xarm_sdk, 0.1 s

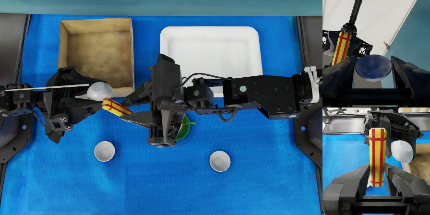R -15 76 252, -2 91 -42, 100 0 -3, 21. L 34 138 213, 11 -99 1, 91 10 -40, 53. Camera -167 5 798, 28 0 -96, 2 -100 0
right.set_servo_cartesian([-14.8, 75.5, 252.1, -175.5, -65.0, 86.0])
right.set_gripper_position(251)
left.set_servo_cartesian([33.9, 137.7, 213.2, -88.8, 66.6, -172.4])
left.set_gripper_position(639)

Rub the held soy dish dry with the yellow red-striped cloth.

right.set_servo_cartesian([-32.7, 59.9, 239.0, -171.9, -58.8, 83.9])
right.set_gripper_position(0)
left.set_servo_cartesian([32.2, 137.7, 210.3, -90.3, 46.4, -174.1])
left.set_gripper_position(150)
